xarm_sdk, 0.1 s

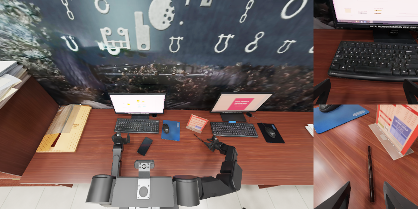R 399 -522 63, 62 58 -52, 68 -73 0, 45. L 441 231 128, 94 1 -35, 2 -100 1, 99. Camera -57 -45 1173, 62 -2 -78, -1 -100 2
right.set_servo_cartesian([398.8, -521.6, 63.2, -179.6, -58.7, 42.6])
right.set_gripper_position(378)
left.set_servo_cartesian([440.8, 231.0, 127.5, 178.5, -69.3, 2.5])
left.set_gripper_position(840)

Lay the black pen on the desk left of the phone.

right.set_servo_cartesian([398.1, -526.4, 55.0, -179.8, -58.0, 42.3])
right.set_gripper_position(383)
left.set_gripper_position(846)
